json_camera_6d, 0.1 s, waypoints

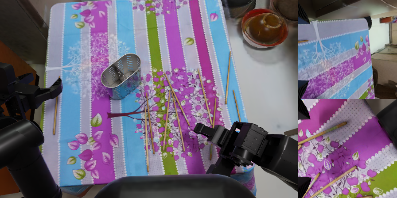R 205 128 714, -8 10 99, -87 -49 -2, 94. L -337 -75 709, 18 -56 81, 98 18 -10, 94. Camera 769, 0 -31 -95
{"right": {"position": [0.205, 0.128, 0.714], "rotation": [-0.487, 0.864, -0.127, -0.870, -0.493, -0.021], "gripper": 0.094}, "left": {"position": [-0.337, -0.075, 0.709], "rotation": [0.089, -0.810, -0.579, 0.979, 0.178, -0.099], "gripper": 0.094}}

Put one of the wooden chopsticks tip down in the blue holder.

{"right": {"position": [0.213, 0.191, 0.713], "rotation": [-0.203, 0.971, -0.129, -0.979, -0.197, 0.055], "gripper": 0.094}, "left": {"position": [-0.337, -0.075, 0.709], "rotation": [0.089, -0.810, -0.579, 0.979, 0.178, -0.099], "gripper": 0.094}}
